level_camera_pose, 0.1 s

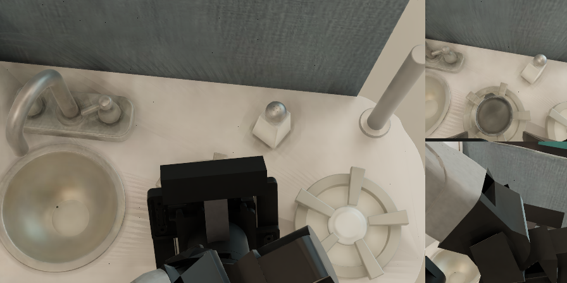R 1 736 147, -8 68 73, 99 1 10, 74. Camera 823, 0 95 32, 100 0 0
R500684287492568573599501510074

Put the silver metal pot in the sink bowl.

R500687290492568573599501510074
